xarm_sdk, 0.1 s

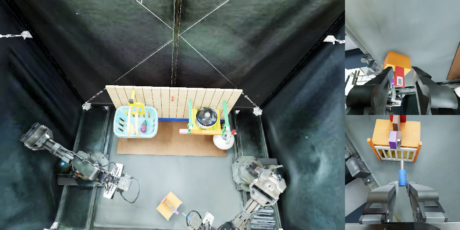R -251 -111 83, 38 51 -77, 81 -59 1, 13. L -103 215 203, -11 -48 -87, 97 -25 1, 27. Camera -216 12 1228, 44 -1 -90, 2 -100 2
right.set_servo_cartesian([-250.8, -111.2, 83.4, 179.5, -39.7, 54.3])
right.set_gripper_position(169)
left.set_servo_cartesian([-103.0, 215.1, 202.8, 179.2, 29.5, 75.3])
left.set_gripper_position(361)

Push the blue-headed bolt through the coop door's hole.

right.set_servo_cartesian([-261.6, -106.0, 85.5, 180.3, -39.8, 51.8])
right.set_gripper_position(0)
left.set_servo_cartesian([-103.3, 215.2, 202.9, 179.2, 29.5, 75.2])
left.set_gripper_position(365)
